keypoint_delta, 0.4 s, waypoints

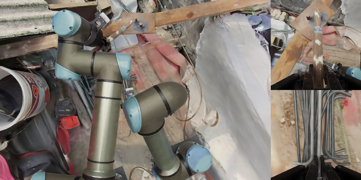R -27 1547 214, -7 99 11, 98 4 21, 6. L -118 969 382, 26 95 20, 64 -1 -77, 22. Camera 1499, 0 98 19, 100 0 0

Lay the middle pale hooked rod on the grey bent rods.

R500500500482499496518501504 L500500500487499517515499484
